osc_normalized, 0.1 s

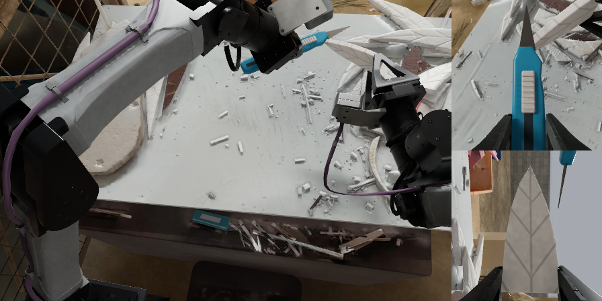R 457 -148 160, 94 35 -2, 1 1 100, 39. L 457 -1 202, 39 -49 -78, -85 -52 -9, 24. Camera 58 -2 714, 36 14 -92, 17 -98 -9

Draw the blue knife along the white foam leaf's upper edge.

[0.000, 0.000, 0.000, 0.000, 0.000, 0.000, 0.27, -0.002, 0.020, -0.029, 0.000, 0.000, 0.000, 1.00]
